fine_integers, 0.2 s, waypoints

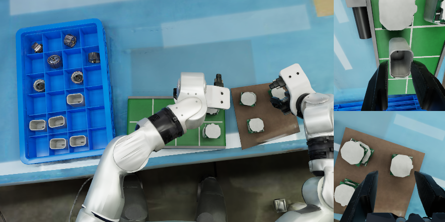R 360 -274 58, 38 20 -90, 46 -89 0, 49. L 320 -35 96, -1 1 -100, -100 1 1, 27. Camera 159 -10 859, 19 4 -98, 2 -100 -3
35991,-27420,5777,-28839,-6955,-6517,4857,31987,-3525,9609,-22030,22363,221,2687

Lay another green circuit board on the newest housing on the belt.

36902,-28308,4808,-28959,-5435,-7554,4944,32348,-3704,7229,-22274,22053,147,1632
